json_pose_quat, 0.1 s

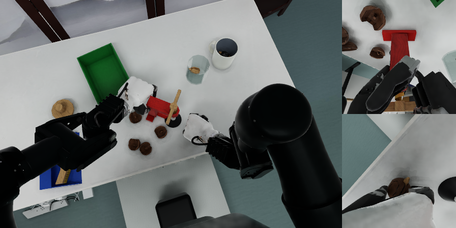R 312 -149 24, -3 -26 -97, 68 70 -21, 43, tips -18 133 188, -13 186 188, -25 143 149, -46 147 143, -68 151 138. L 435 -16 97, -28 -40 -87, 80 -60 1, 37, tips 44 115 189, 44 188 193, 49 130 148, 69 135 140, 89 138 129. Camera 191 -17 810, 26 -7 -96, -26 -96 0
{"right": {"position": [0.312, -0.149, 0.024], "rotation": [0.037, 0.366, 0.921, -0.127], "gripper": 0.043, "thumb": [-0.018, 0.133, 0.188], "index": [-0.013, 0.186, 0.188], "middle": [-0.025, 0.143, 0.149], "ring": [-0.046, 0.147, 0.143], "little": [-0.068, 0.151, 0.138]}, "left": {"position": [0.435, -0.016, 0.097], "rotation": [0.117, 0.867, 0.431, -0.223], "gripper": 0.037, "thumb": [0.044, 0.115, 0.189], "index": [0.044, 0.188, 0.193], "middle": [0.049, 0.130, 0.148], "ring": [0.069, 0.135, 0.140], "little": [0.089, 0.138, 0.129]}}

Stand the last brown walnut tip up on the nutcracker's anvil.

{"right": {"position": [0.320, -0.144, 0.045], "rotation": [0.016, 0.379, 0.922, -0.077], "gripper": 0.025}, "left": {"position": [0.432, -0.018, 0.096], "rotation": [0.116, 0.867, 0.429, -0.227], "gripper": 0.017}}
